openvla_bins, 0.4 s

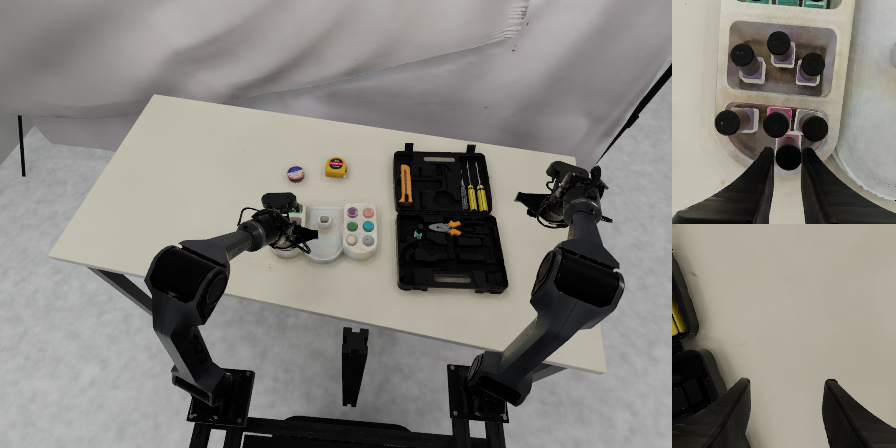R 505 -21 965, 19 19 96, 89 38 -25, 40. L -124 40 1010, 0 19 98, 100 -3 0, 14. Camera 962, -2 -51 -86

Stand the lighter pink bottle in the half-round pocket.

128 128 128 128 128 128 102 128 127 127 126 127 127 65
